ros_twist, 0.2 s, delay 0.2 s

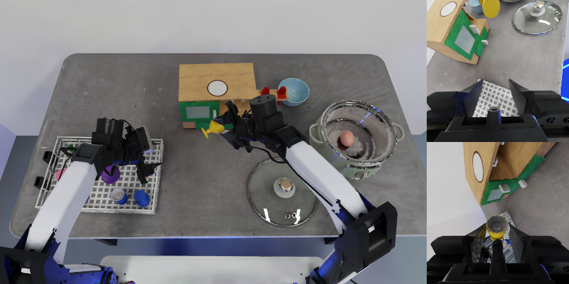R 410 -16 213, 43 68 -59, -47 -39 -79, 44. L 345 172 159, 36 -51 -78, -92 -31 -23, 58. Camera -4 8 915, 46 -1 -89, 0 -100 1

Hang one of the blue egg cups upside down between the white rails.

right_twist: {linear: {x: 0.099, y: -0.012, z: 0.047}, angular: {x: -1.02, y: -0.99, z: 0.22}}
right_gripper: {position: 0.000}
left_twist: {linear: {x: -0.172, y: 0.207, z: -0.039}, angular: {x: 0.82, y: 0.79, z: 0.39}}
left_gripper: {position: 0.058}
